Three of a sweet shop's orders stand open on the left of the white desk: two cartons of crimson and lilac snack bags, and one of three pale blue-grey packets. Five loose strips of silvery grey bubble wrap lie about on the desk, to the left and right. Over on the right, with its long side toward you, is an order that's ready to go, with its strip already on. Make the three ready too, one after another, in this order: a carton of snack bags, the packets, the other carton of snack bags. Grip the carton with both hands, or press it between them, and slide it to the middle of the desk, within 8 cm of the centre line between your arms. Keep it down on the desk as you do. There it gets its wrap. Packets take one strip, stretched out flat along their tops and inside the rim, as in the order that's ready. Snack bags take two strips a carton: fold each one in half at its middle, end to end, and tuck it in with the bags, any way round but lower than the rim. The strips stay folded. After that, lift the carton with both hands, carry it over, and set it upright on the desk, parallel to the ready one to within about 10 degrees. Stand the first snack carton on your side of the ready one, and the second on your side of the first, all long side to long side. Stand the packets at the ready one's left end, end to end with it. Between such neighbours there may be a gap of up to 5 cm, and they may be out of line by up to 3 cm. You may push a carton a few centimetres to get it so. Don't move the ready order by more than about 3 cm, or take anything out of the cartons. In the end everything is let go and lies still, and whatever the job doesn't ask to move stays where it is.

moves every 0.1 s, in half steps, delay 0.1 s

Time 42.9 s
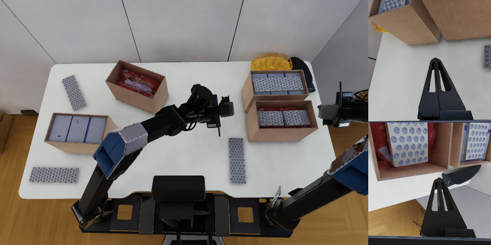C567 R610671340467580550499447585000 L536681343577553534512541410000

R425482507497494497500 L427486519492500506500
R447484505500494497500 L444484520
R444488505499494498500 L446486516497498503500
R437494503497496500500 L438490513495500507500
R423494504497492500500 L425488516495498507500
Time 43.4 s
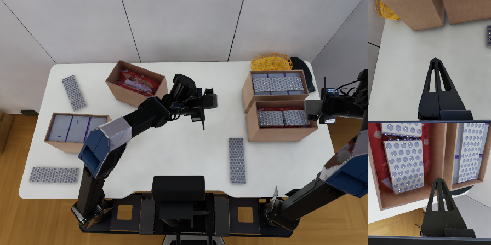C567 R595669342466582546498451587000 L521678346575559530509537407000

R444494502499494498500 L444484518
R444496502500494500500 L445486512497498503500
R438500500497496500500 L436492511494500505500
R425502500497494500500 L423490517494496505500
R445498499500494500500 L443488516
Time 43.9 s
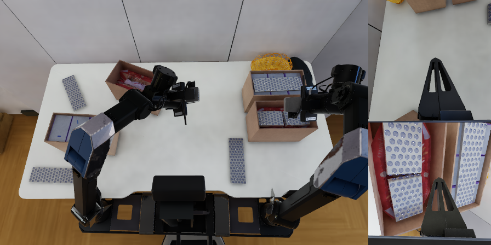C567 R580669342464583542496454589000 L505675350573562530509534406000

R443500498500494500500 L445488509500498503500
R438502497498496501500 L435492507497498505500
R425504497498492501500 L422492513497496505500
R446502498500494500500 L442490512
R445504496500494500500 L445492509497496503500
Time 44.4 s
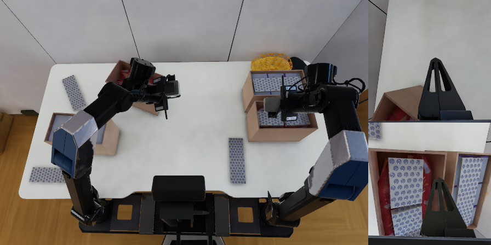C567 R568670342461584539494456589000 L492673353571564530509534406000

R437506496500496500500 L435494507495496504500
R425506494498492501500 L424492511498494504500
R445504496500494500500 L444490510501494502500
R448506497500496500500 L445492506500494503500
R438508494500496503500 L434496505498496504500
